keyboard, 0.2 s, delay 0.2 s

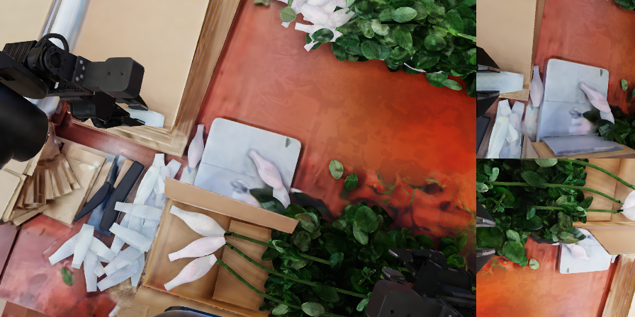R 230 789 5, -26 87 42, 30 -34 89, 24. L -171 864 253, 49 87 -9, -17 0 -99, 19. Camera 1002, 0 98 20, 100 0 0

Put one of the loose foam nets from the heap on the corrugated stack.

L> f2 w13 e2 x4
